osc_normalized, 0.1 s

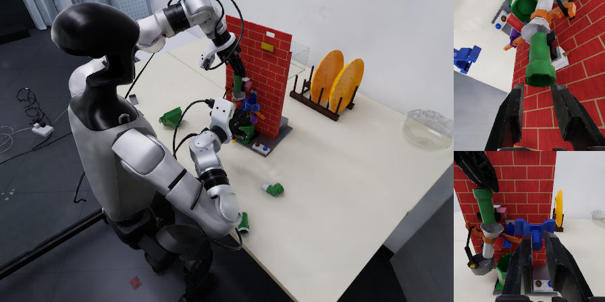R 318 -76 191, 98 22 5, 22 -98 -1, 11. L 390 21 236, 40 -31 -87, 57 82 -3, 27. Camera -118 -534 683, 44 54 -72, 77 -64 0

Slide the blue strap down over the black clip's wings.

[0.000, 0.000, 0.000, 0.000, 0.000, 0.000, 1.00, -0.002, -0.004, -0.004, 0.000, 0.000, 0.000, 1.00]
